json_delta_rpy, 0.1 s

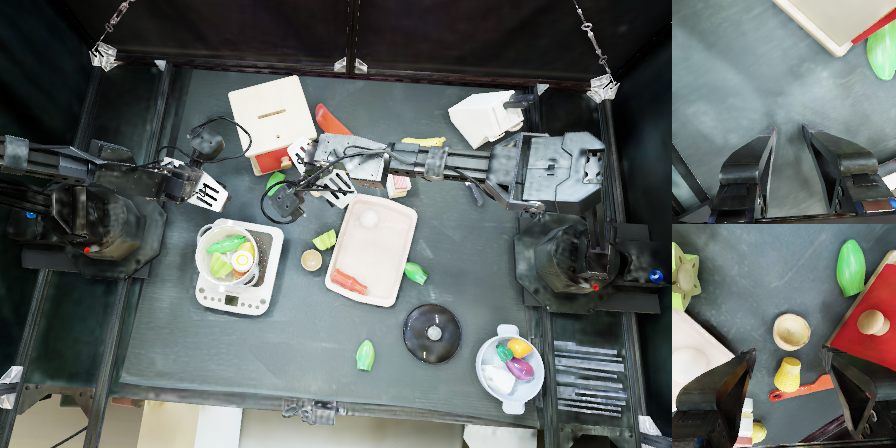R 126 41 57, 12 11 -99, 67 72 16, 62. L 110 274 15, 33 -19 -92, -45 -89 2, 25. Camera -185 -8 854, 27 2 -96, 7 -100 0

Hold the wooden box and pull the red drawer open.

{"right": {"position": {"x": 0.2, "y": 1.6, "z": -2.1}}, "left": {"rotation": {"roll": 0.0, "pitch": 0.0, "yaw": -0.2}, "grip": 0.38}}
